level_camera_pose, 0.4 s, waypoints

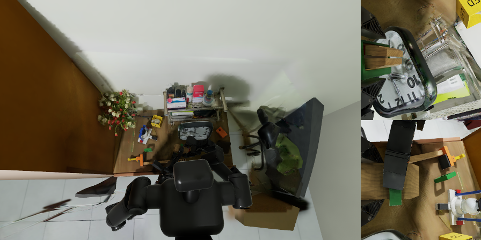R 18 1222 183, -65 76 -4, 20 21 96, 54. L -6 1199 199, 37 29 88, 48 -87 8, 66. Camera 1344, 0 94 33, 100 0 0
R504805296435576496520521596054 L498800300537529588548413508066

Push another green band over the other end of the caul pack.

R504805296435576496520521596013 L498799297538529588548413508068
